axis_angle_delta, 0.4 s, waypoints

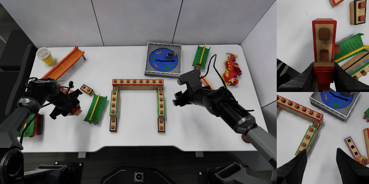R 299 -166 203, 48 23 -85, 42 -91 0, 51. L 253 282 137, 2 -10 -99, 74 -67 9, 31. Camera 2 -5 852, 42 2 -91, 1 -100 -2

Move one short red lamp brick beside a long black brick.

right position: 0.0 0.0 0.0; rotation: 0.49 0.78 -0.38 0.1; gripper: 5.2
left position: 0.0 -4.9 3.3; rotation: 0.11 -0.14 -0.98 42.8; gripper: 0.0
